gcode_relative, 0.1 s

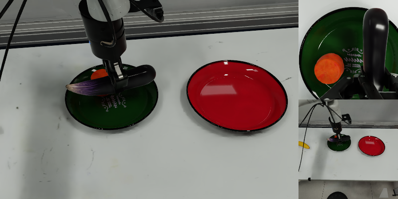R 532 138 96, 10 -3 -100, -71 -71 -5, 30. Camera -21 -176 704, 64 26 -72, 38 -92 0

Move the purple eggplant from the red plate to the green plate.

G91 G1 X-0.3 Y-0.1 Z0.0 A0.0 B0.0 C0.0 S0.0
